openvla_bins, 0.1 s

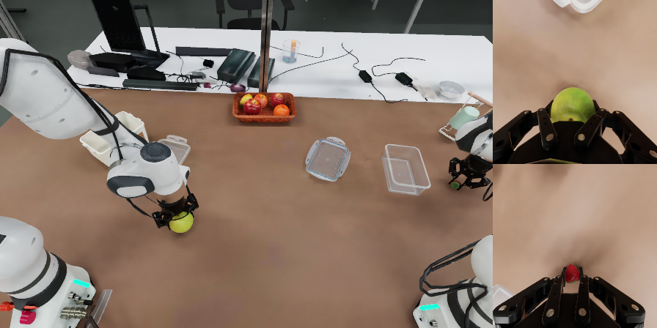R 805 77 1023, 0 64 77, 54 65 -54, 29. L -226 198 921, 1 64 77, 84 -42 34, 80. Camera 857, 0 -64 -77

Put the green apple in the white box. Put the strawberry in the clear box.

128 127 126 128 128 128 0 127 123 125 129 128 128 117
